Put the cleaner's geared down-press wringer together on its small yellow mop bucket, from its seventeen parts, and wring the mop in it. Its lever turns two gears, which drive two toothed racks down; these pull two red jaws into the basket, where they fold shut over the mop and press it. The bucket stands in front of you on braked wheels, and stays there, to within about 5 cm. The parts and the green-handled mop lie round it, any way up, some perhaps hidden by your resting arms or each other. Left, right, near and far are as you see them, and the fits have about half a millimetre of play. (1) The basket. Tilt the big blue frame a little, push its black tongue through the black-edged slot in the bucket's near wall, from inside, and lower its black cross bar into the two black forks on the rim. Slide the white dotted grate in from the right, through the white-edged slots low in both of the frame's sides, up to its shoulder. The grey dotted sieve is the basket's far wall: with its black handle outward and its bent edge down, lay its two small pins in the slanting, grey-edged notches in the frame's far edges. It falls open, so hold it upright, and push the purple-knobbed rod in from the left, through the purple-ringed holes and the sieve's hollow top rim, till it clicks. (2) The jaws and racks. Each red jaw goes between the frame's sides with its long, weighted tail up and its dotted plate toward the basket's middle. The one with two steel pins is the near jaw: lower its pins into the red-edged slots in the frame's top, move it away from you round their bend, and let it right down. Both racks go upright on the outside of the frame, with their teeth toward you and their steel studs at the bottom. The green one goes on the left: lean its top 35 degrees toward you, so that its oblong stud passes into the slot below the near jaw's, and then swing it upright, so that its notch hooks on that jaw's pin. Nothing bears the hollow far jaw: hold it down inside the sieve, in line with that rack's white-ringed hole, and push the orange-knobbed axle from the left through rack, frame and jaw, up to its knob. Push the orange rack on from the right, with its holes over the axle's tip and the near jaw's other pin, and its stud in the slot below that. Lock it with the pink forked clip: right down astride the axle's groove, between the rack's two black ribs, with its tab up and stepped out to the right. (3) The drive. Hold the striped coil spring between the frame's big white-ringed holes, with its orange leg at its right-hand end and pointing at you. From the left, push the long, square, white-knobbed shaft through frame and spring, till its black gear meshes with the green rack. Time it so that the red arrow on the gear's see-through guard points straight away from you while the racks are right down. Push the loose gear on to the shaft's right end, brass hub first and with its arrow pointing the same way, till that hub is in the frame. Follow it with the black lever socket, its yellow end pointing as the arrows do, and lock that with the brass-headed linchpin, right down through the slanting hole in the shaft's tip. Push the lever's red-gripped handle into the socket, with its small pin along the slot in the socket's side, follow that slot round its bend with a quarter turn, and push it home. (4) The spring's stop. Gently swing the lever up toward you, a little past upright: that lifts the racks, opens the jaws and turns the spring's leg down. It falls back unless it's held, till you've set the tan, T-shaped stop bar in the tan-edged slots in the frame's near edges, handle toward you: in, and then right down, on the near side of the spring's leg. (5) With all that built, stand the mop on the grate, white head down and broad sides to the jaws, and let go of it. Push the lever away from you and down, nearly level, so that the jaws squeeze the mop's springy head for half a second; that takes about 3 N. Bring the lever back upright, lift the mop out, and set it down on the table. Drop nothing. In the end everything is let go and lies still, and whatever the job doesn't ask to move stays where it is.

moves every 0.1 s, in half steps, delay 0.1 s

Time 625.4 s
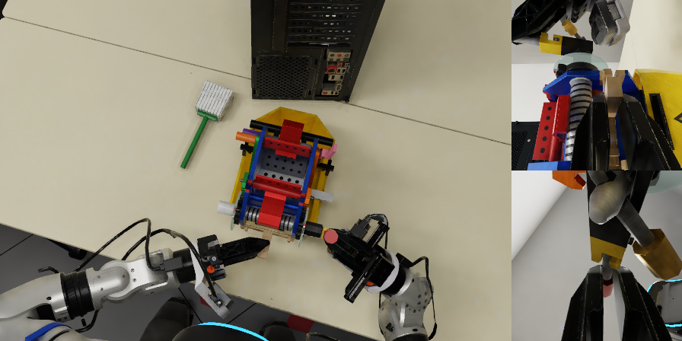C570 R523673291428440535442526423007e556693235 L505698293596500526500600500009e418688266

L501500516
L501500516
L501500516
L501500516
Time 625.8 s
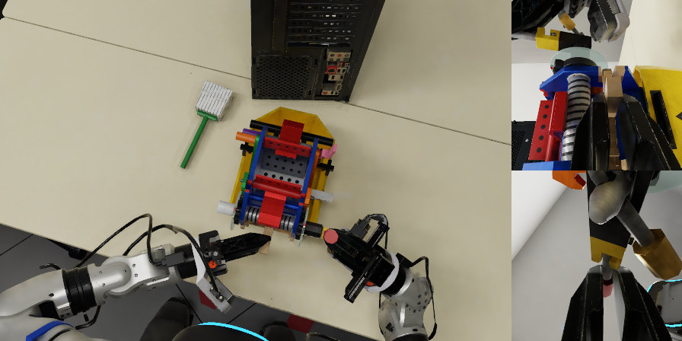C570 R523673291428440535442526423007e556693235 L505698295596500526500600500009e418688267

L499500513
L500498508
L500498506
L500498506
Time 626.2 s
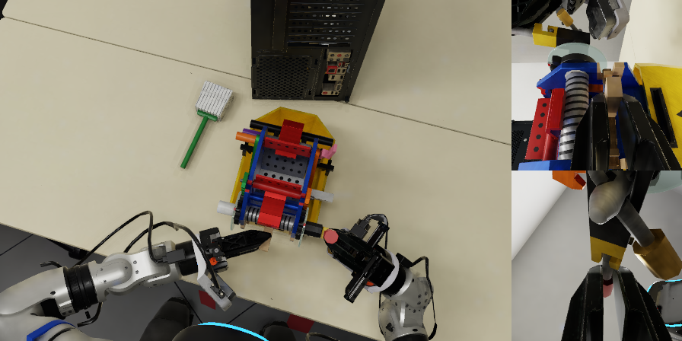C570 R523673291428440535442526423007e556693235 L505699296596500526500600500009e419689267

L500498506
L499498504
hold
hold
hold
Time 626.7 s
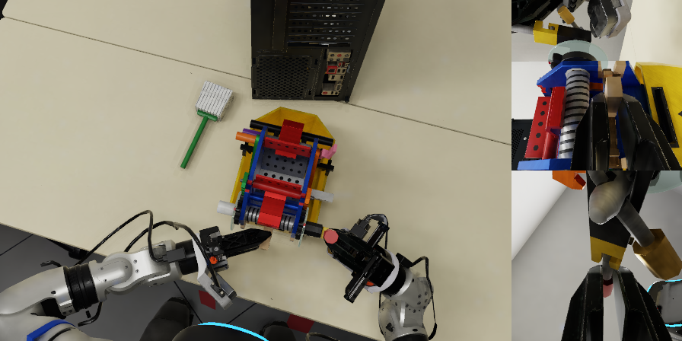C570 R523673291428440535442526423007e556693235 L505698296596500527500600499009e419689267

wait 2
L498502501
hold
L498504501
L498506501
L498508501
L500510500
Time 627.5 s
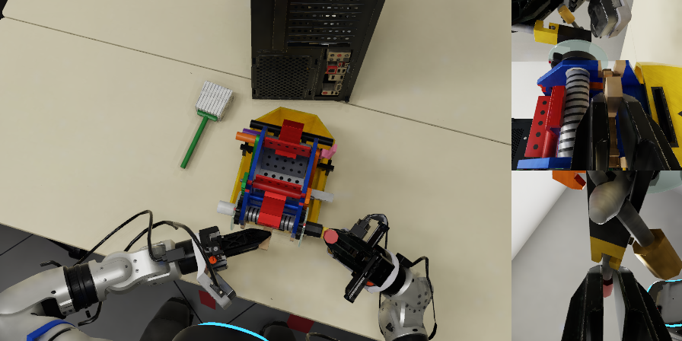C570 R523673291428440535442526423007e556693235 L505698296596499526501600499009e419689267

L500512500
L500512500
L498512501
L498514501
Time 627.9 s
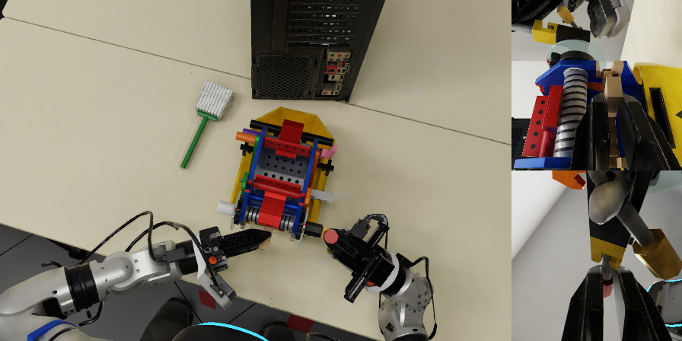C570 R523673291428440535442526423007e556693235 L505699296596498526502600499009e419689267

L498512501
L498512501
L498512501
L498512501
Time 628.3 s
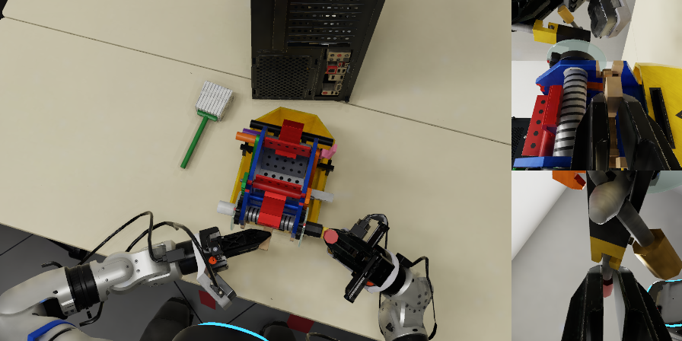C570 R523673291428440535442526423007e556693235 L505699296596497526503600499009e419689267

L500512500
L500512500
L498510501
L500510500
L500510500
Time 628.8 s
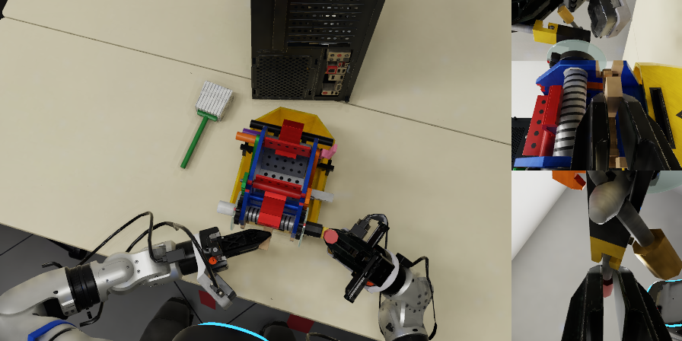C570 R523673291428440535442526423007e556693235 L505699296596497526503600500008e419689267

L498508501
L500508500
L500508500
L500508500
L498508501
L498508501
L500508500
L500508500
L498504501
L498500501498498501493
L498498501
L500484500500500494493
L500486500
L498486501
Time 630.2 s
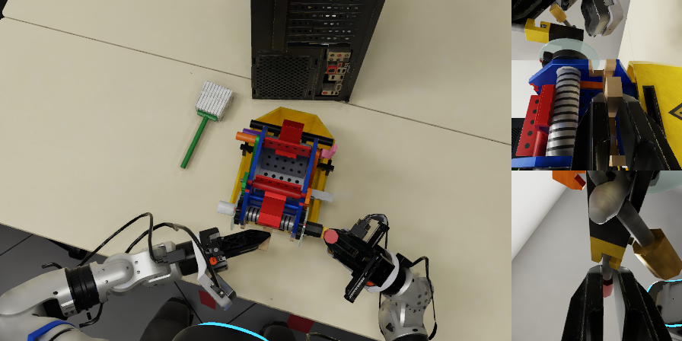C570 R523673291428440535442526423007e556693235 L505700297596500527500600499008e419690267

L498486501
L496486501
L496486501
L496486501
L499488502
L498490501
L498492501501500498493
L498494501
L498494501
L500496500
L500498500
L500500500502500499493
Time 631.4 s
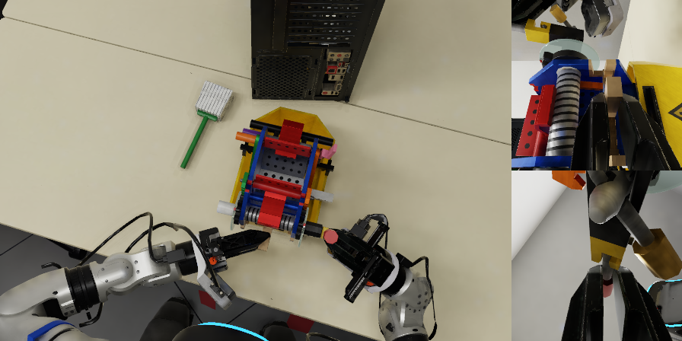C570 R523673291428440535442526423007e556693235 L505700296596500527501600499009e419689267

hold
hold
hold
hold
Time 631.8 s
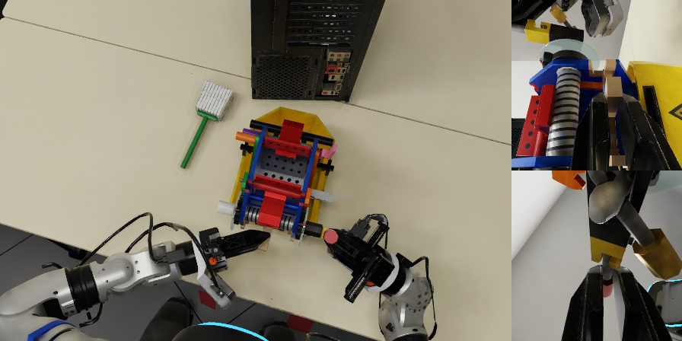C570 R523673291428440535442526423007e556693235 L505701297596499527501600499008e419690267

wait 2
L500498500500500500518
L500498500500500500518
L500496500501500498513
L501490498
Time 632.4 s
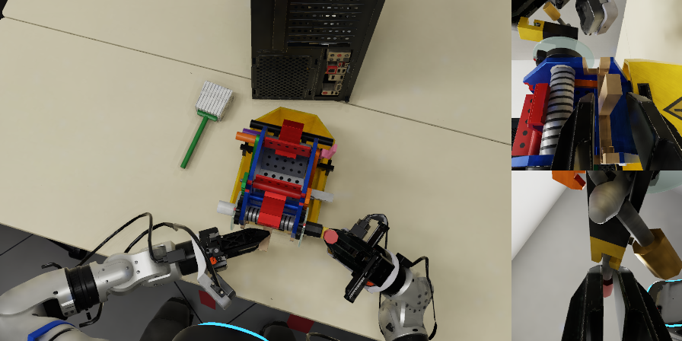C570 R523673291428440535442526423007e556693235 L504702297596501528499600499024e419689267

L501492498
L501494498
L502494499
L474496491
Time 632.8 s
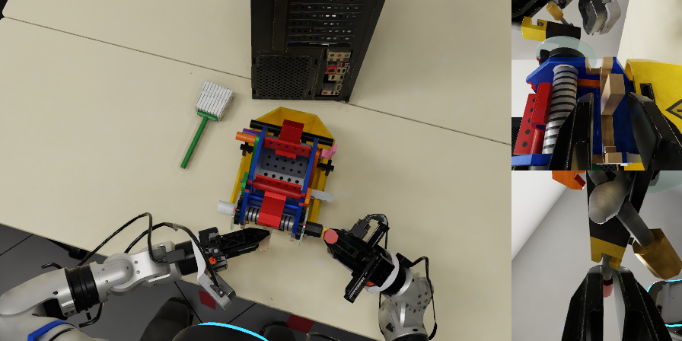C570 R523673291428440535442526423007e556693235 L504701297596500528500600499025e419689266

L448496484
L432504482489496499505
L438506486479490498505
L447510496466482497500
